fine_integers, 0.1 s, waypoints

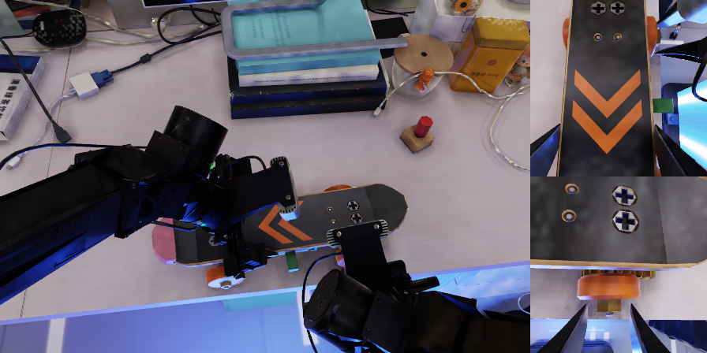R 231 -134 30, 65 -11 -75, 5 -98 19, 35. L 298 -7 75, 3 -62 -79, -100 -4 -1, 80. Camera 77 17 605, 49 -5 -87, -11 -99 0
23131,-13425,3048,27915,1623,10359,3534,29777,-699,7454,18831,-18070,6601,8025

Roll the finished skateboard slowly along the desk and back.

23235,-13434,2876,28110,1561,10320,3429,29777,-699,7454,18968,-18009,6485,3910
